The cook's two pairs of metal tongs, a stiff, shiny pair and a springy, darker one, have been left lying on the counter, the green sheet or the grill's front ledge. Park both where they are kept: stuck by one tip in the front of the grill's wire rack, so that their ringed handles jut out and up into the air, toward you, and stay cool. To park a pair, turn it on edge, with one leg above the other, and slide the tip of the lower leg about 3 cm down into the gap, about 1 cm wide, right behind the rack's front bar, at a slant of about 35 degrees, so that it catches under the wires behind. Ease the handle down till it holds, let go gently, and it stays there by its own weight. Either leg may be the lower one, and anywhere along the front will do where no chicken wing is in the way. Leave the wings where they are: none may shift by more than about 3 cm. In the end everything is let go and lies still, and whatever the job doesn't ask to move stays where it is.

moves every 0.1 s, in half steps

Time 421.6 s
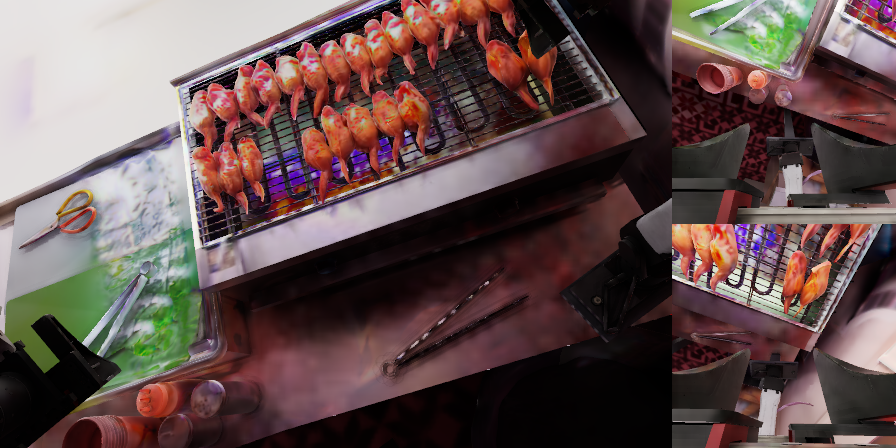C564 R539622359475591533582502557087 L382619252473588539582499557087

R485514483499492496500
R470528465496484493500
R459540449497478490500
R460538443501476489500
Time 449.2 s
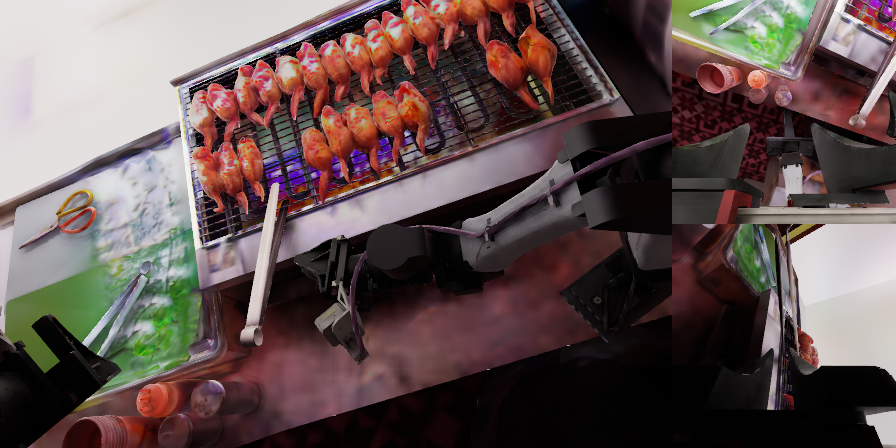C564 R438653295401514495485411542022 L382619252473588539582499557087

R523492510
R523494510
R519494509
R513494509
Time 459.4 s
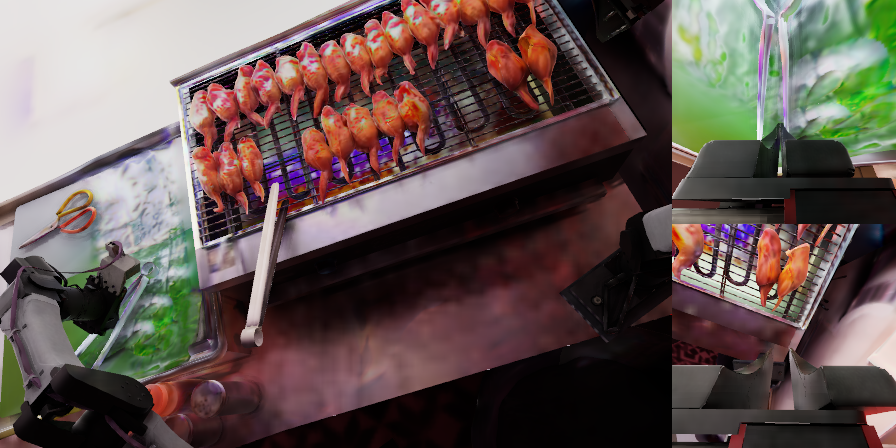C564 R554630362474590534581502558022 L325691284492599515587515452000

hold
L502486499
L501474498
L501462496
L496448499
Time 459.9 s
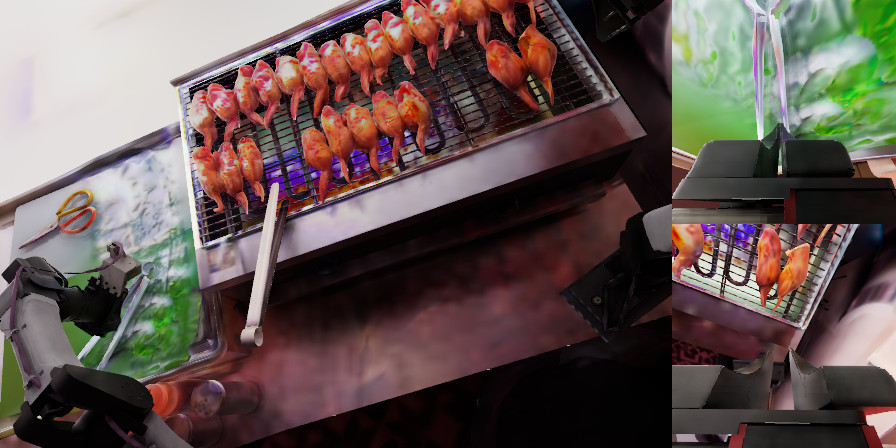C564 R554630362474590534581502558022 L327690282494599513587511452000

L491450505504500507500
L486456508506500509500
L488464508506500509500
L488466508506500509500
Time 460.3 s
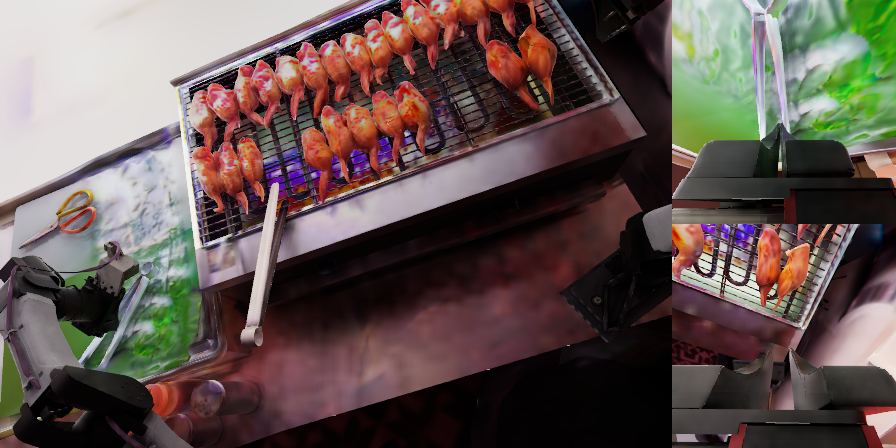C564 R554630362474590534581502558022 L327689282495599513587511452000

L489466505504500507500
L489466505504500507500
L488468508505500509500
L491478505504500507500
L494480502
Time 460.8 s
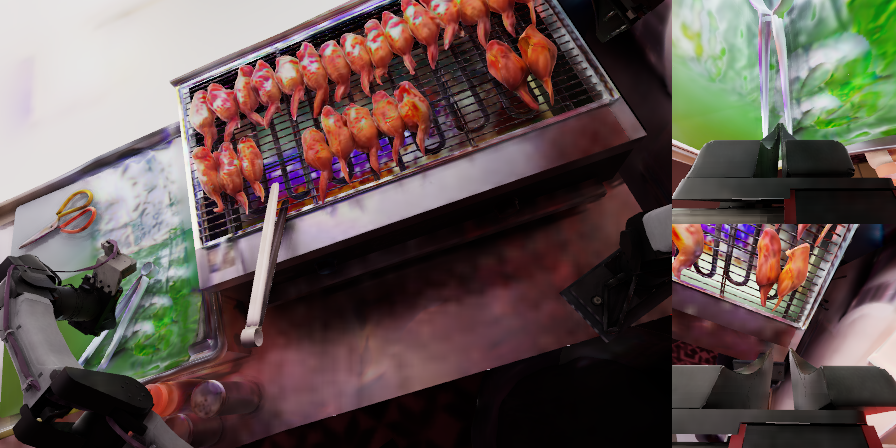C564 R554630362474590534581502558022 L327687283493599514587512452000

L494482502
L496482499
L498484499
L499490498
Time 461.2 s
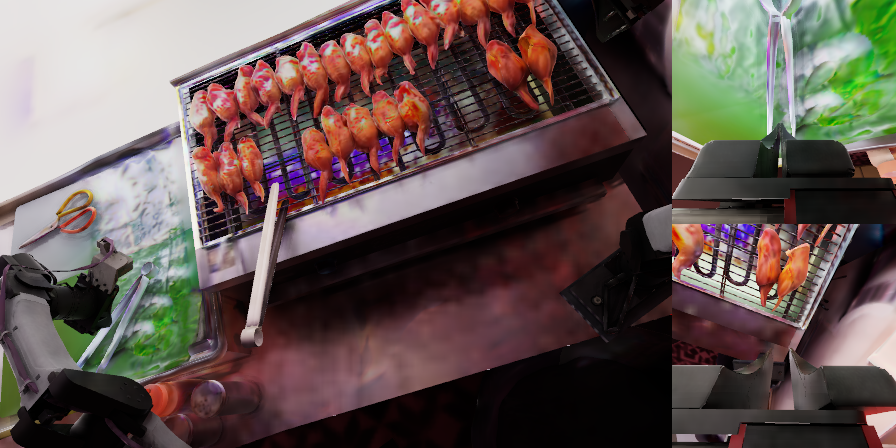C564 R554630362474590534581502558022 L326684284491598516586516452000

L501500496
L503510495
L503512495
L503510495
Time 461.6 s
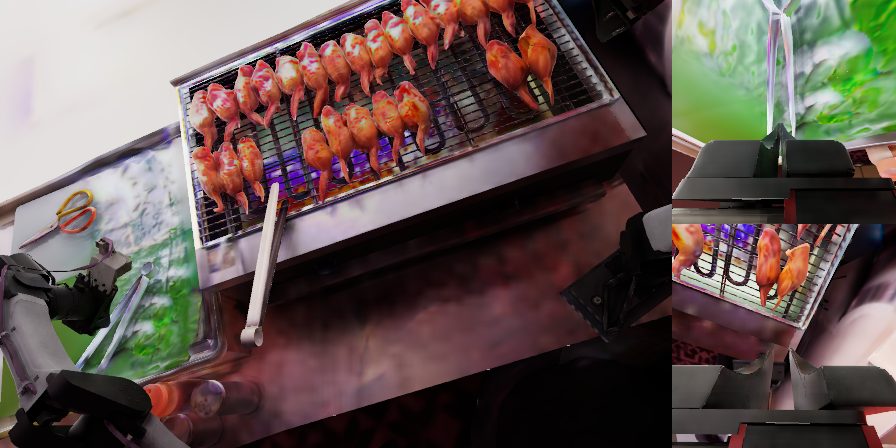C564 R554630362474590534581502558022 L326684283491598515586516452000

L501508498
L501506498
hold
hold
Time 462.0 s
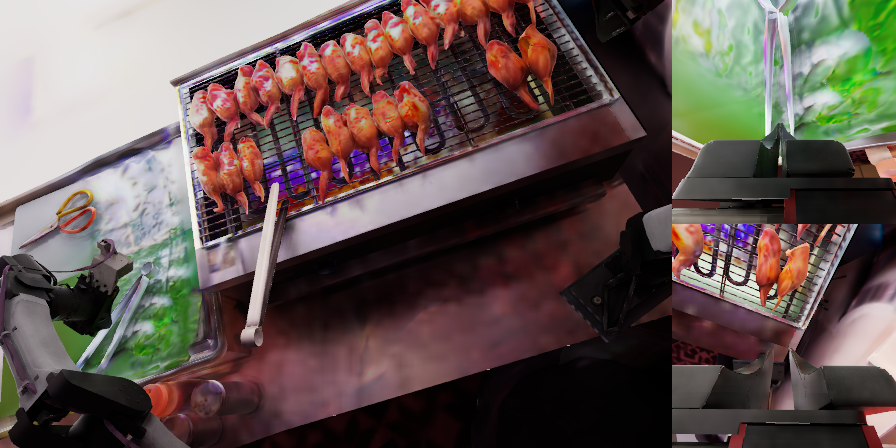C564 R554630362474590534581502558022 L326685283491599515586515452000

hold
L502504499500500500522
L506506498500500500522
L509510495499500498516
L508504498
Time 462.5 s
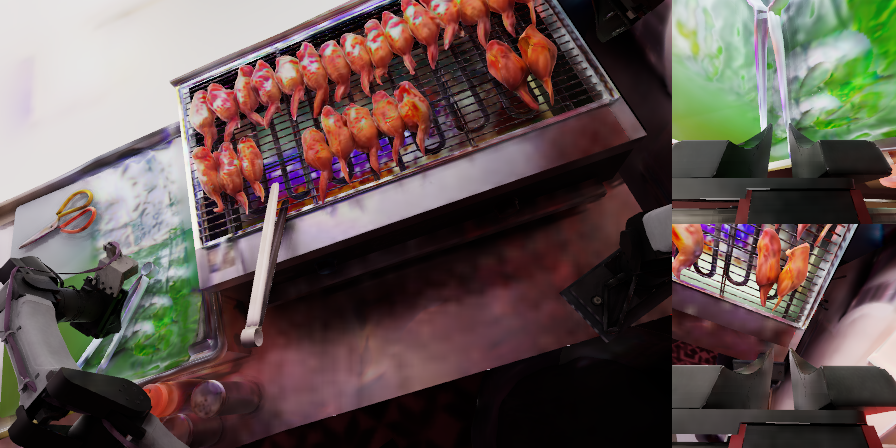C564 R554630362474590534581502558022 L327688282493599513587513452022

L503502503
L502504506
L500504506
L500506506
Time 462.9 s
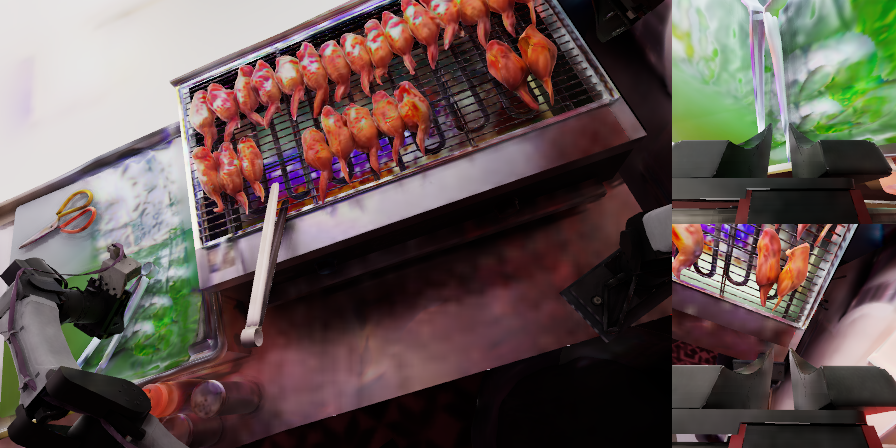C564 R554630362474590534581502558022 L327690282492599514587514452022

L500510506
L502514506
L502512506
L503508503
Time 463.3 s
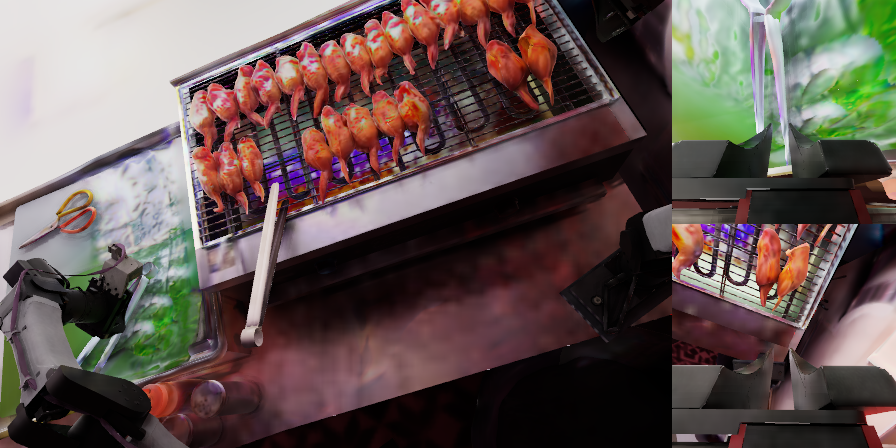C564 R554630362474590534581502558022 L326691283491599514586515452022

L503506503
L503506503
L503506503
L503506503
L503506503
L503506503
L503506503
L503506503
L505506503
L503506503
L502506501
L502506501
L502504501
L502506501
L502504499
L502504499
L502504499
L502504499
L502504499
L502504499500500500478
L502504499500500500478
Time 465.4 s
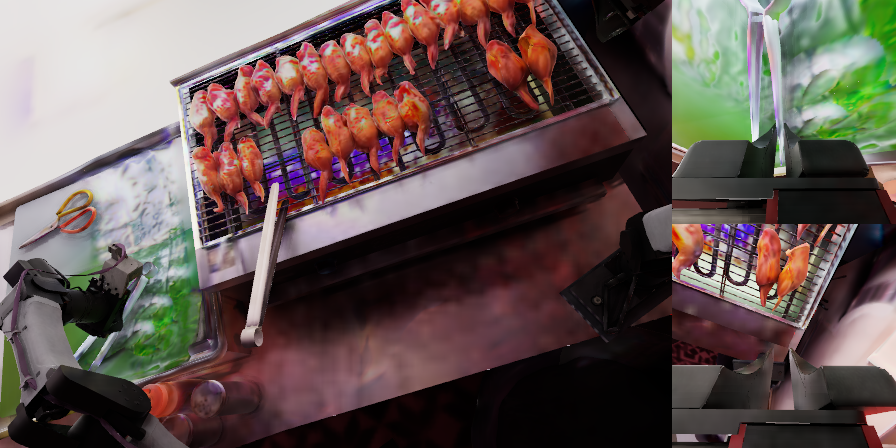C564 R554630362474590534581502558022 L326692283491598515587515452006

L502504499500500500492
L501502498
hold
hold
hold
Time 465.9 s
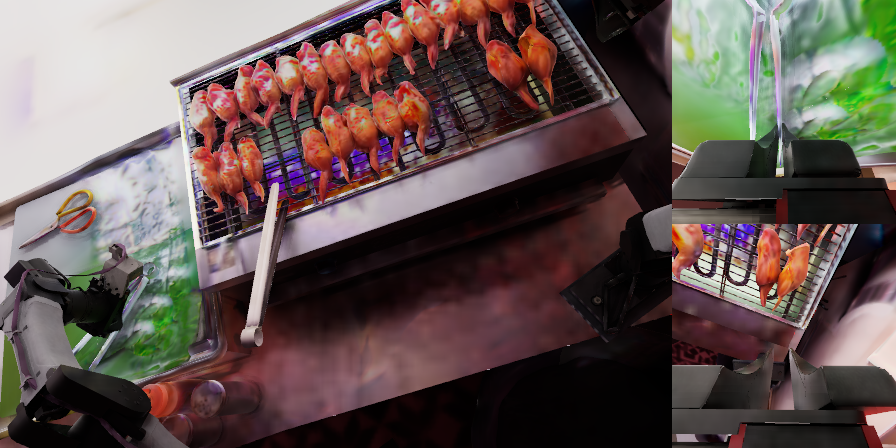C564 R554630362474590534581502558022 L326692283491598515587515452004

hold
hold
hold
L505476495
L506454492
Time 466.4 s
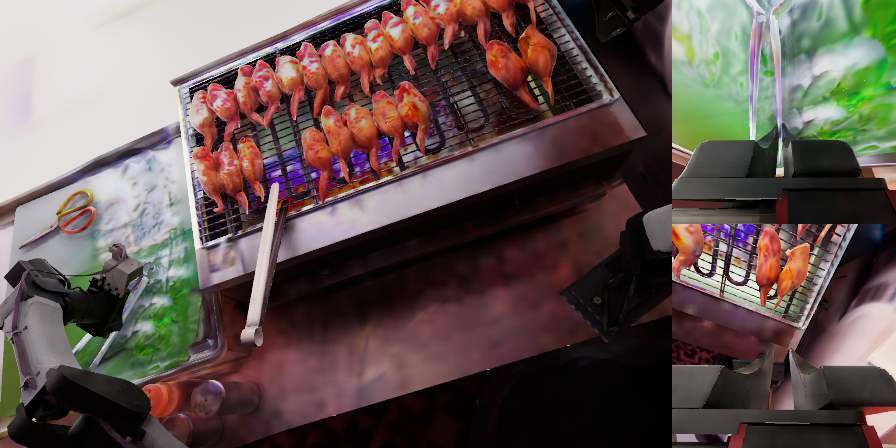C564 R554630362474590534581502558022 L327692282491599515587515452004

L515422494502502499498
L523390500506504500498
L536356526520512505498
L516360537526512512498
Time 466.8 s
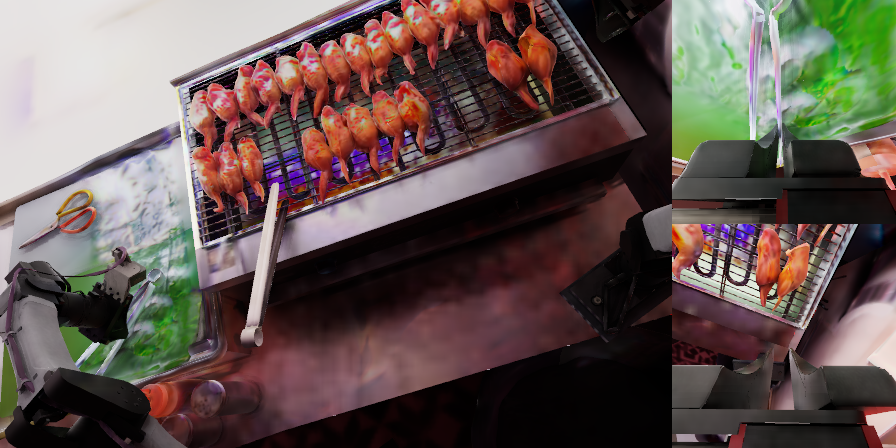C564 R554630362474590534581502558022 L334687279500600510587505451004

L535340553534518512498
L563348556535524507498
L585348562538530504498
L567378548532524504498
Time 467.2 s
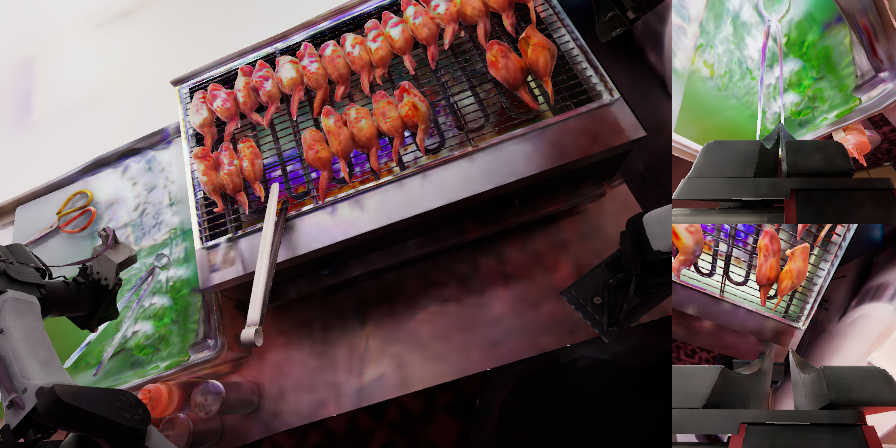C564 R554630362474590534581502558022 L343669286501597523581513443000

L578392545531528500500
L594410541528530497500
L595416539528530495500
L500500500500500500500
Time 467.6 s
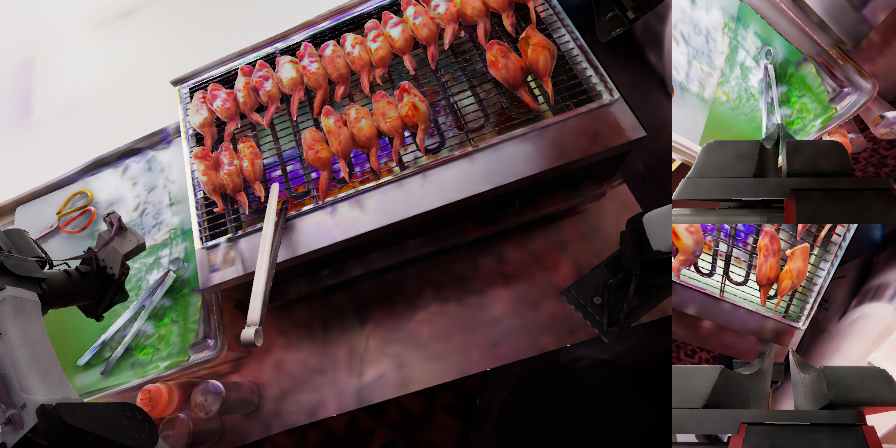C564 R554630362474590534581502558022 L356660291508594532574516435000

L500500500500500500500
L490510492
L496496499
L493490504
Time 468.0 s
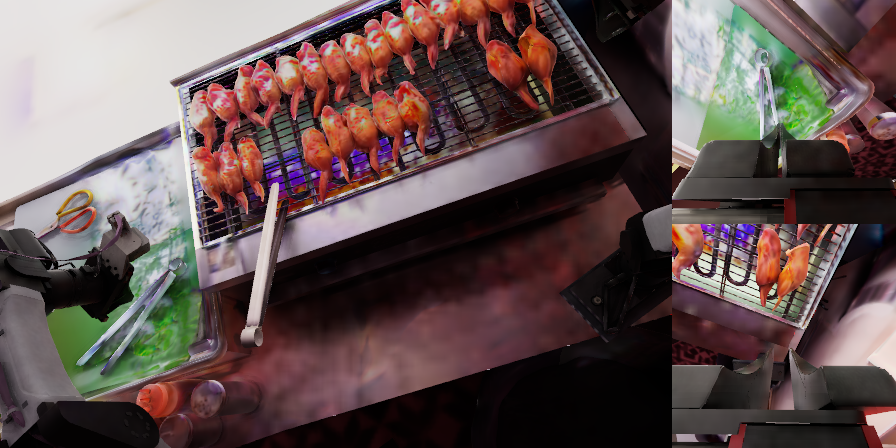C564 R554630362474590534581502558022 L356662290510595530575513435000

L493488504
L493488504
L477506500497496505514
L461524494491492506510
L444546490486490508517
L430560486482486509509
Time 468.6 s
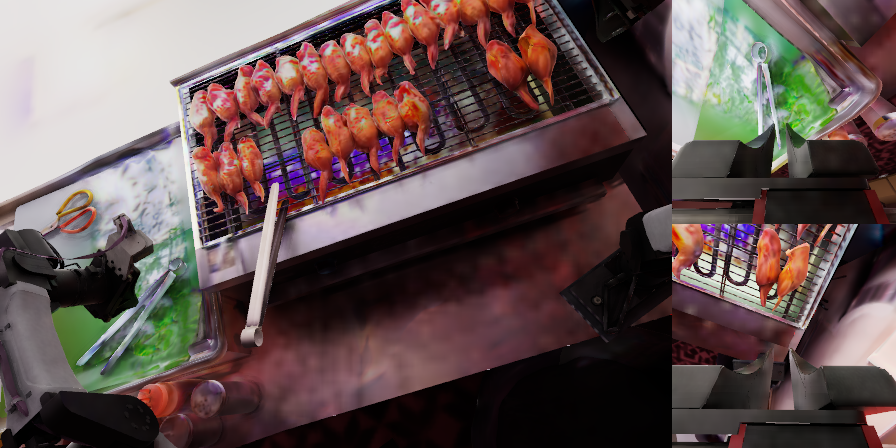C564 R554630362474590534581502558022 L353668290509596525576510435017

L434546487486486510506
L434538487487486512500
L431530490487486514500
L433532489487488514500
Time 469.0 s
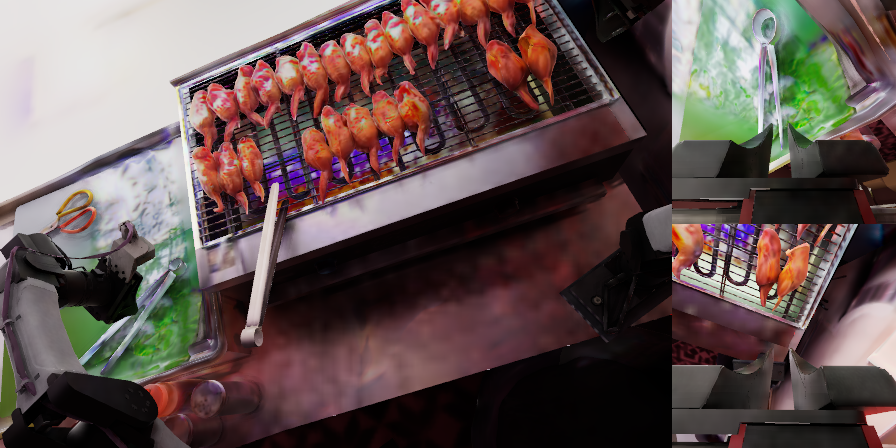C564 R554630362474590534581502558022 L345677288504598518579508439020

L440536483484488510500
L454534483488490508500
L463528487491492506500
L475524490495494505500
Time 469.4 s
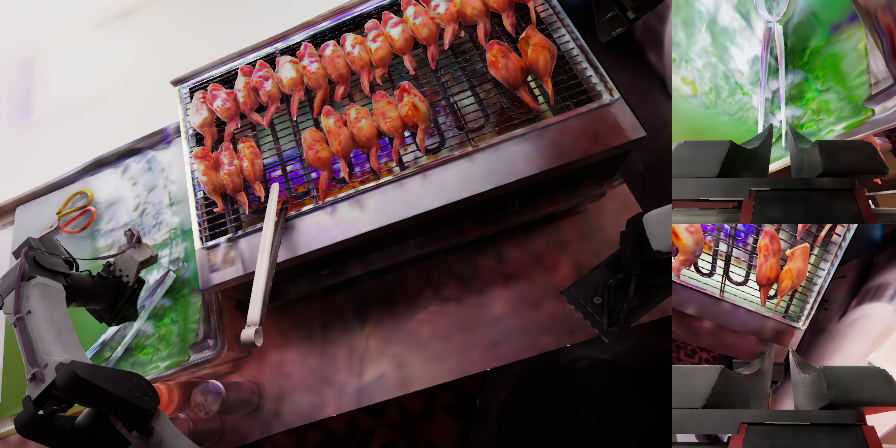C564 R554630362474590534581502558022 L341683287502599511580505441020

L479522493497494503500
L484518494
L489526489
L487528491
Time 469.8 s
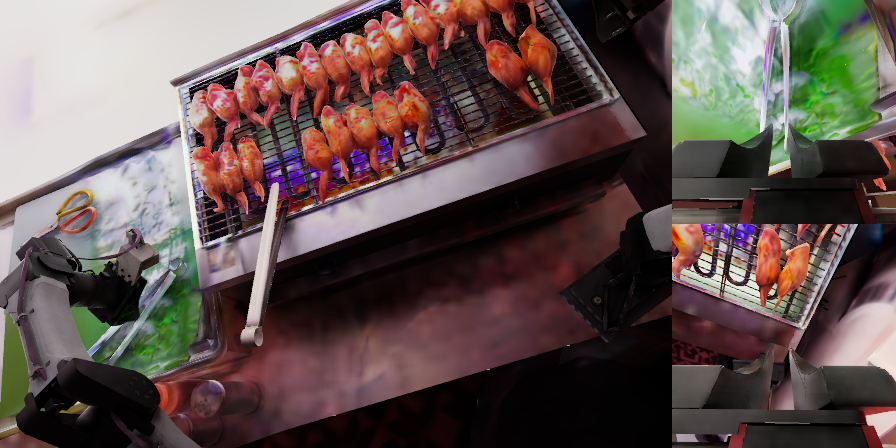C564 R554630362474590534581502558022 L340685287501599512581506441020

L487526491
L491528488495496497500
L492532486495496497500
L490534486495496497500
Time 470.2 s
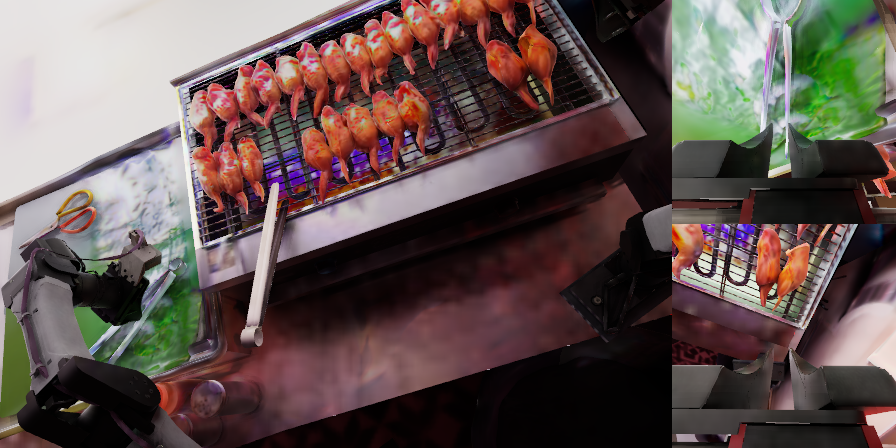C564 R554630362474590534581502558022 L340687288501599511581506441020

L492528488495498497500
L492524488495498497500
L492524488495498497500
L492524488495496497500
L492524488495496497500
L492524488495498497500
L492522488495498497500
L492522488
L493522489
L495522489
L495522489
L495522489
L495522489
L495522489
L495522489
L495522489
L495522489
L495502489
L495482489
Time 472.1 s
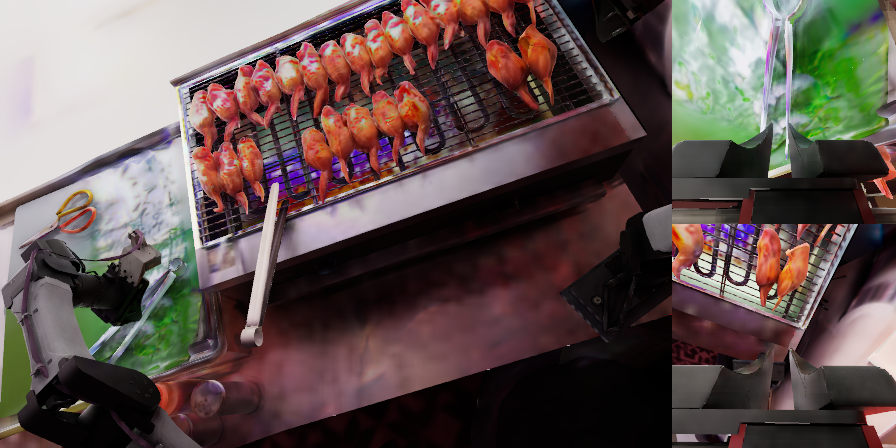C564 R554630362474590534581502558022 L339688287502599510581504442020

L495474491498498501506
L495464497502498506506
L495456505506500509500
L498456507506500509500
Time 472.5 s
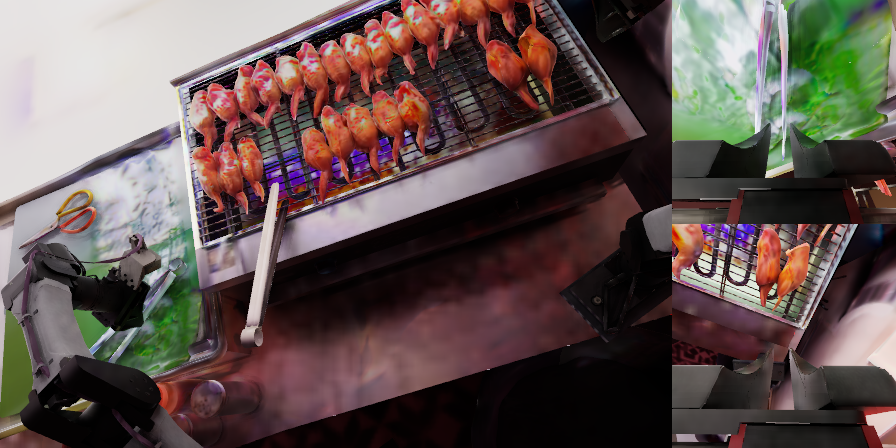C564 R554630362474590534581502558022 L339689285504600508582501443026

L501456504506500507500
L502456506506502507500
L500454506506500509500
L498454507506500509500
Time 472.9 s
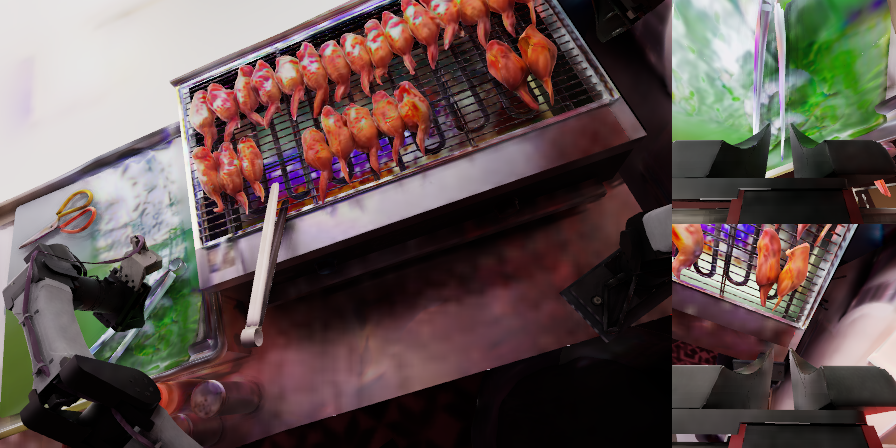C564 R554630362474590534581502558022 L339690285504600507582500443026

L498454507506500509500
L498456509506502509500
L500470506505502505500
L502490506
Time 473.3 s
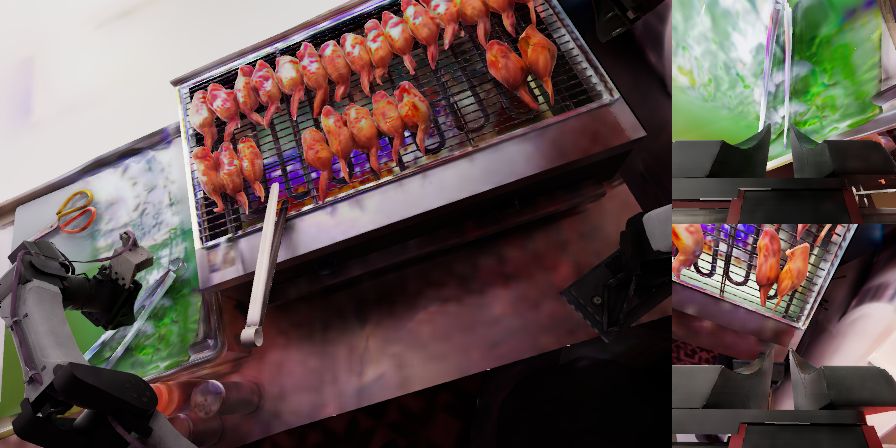C564 R554630362474590534581502558022 L338683285500599511582506443026

L503506503
L502510501
L502510501
L502510499
L502510499
L502510499
L502510499
L502508499
L502508499
L502508501
L506518498497500495500
L511528495494500491500
L511538495494500491500
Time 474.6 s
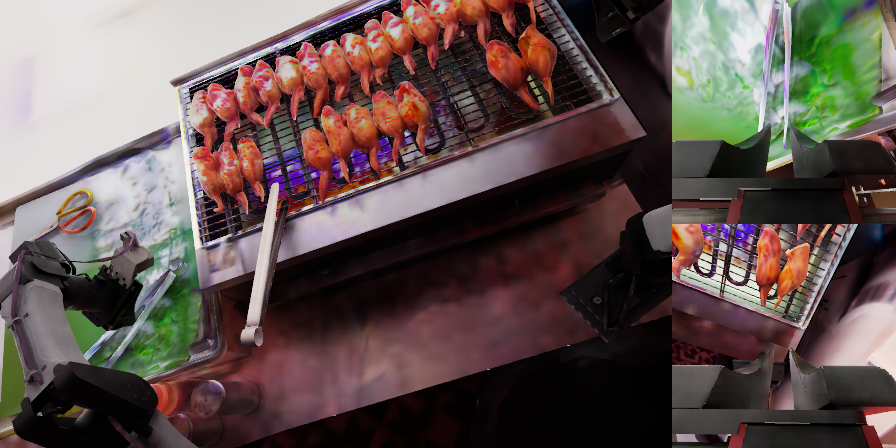C564 R554630362474590534581502558022 L339684285501600510582505443026

L508540498496500493500
L510530497497500495500
L506530500
L506530500
